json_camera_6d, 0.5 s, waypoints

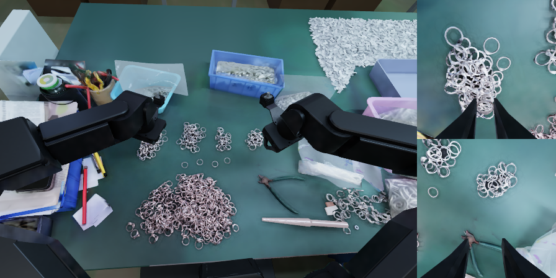R 180 10 538, -10 37 92, 87 -42 27, 38. L -179 4 598, -5 48 88, 94 31 -11, 19. Base. Camera 583, 6 -47 -88
{"right": {"position": [0.180, 0.010, 0.538], "rotation": [-0.484, -0.829, 0.281, 0.869, -0.417, 0.268], "gripper": 0.038}, "left": {"position": [-0.179, 0.004, 0.598], "rotation": [0.326, -0.820, 0.470, 0.944, 0.311, -0.112], "gripper": 0.019}, "base": [0.000, 0.000, 0.000]}

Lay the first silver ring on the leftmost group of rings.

{"right": {"position": [0.180, 0.010, 0.538], "rotation": [-0.485, -0.828, 0.280, 0.868, -0.418, 0.268], "gripper": 0.038}, "left": {"position": [-0.185, -0.001, 0.608], "rotation": [0.323, -0.829, 0.456, 0.945, 0.312, -0.101], "gripper": 0.000}, "base": [0.000, 0.000, 0.000]}
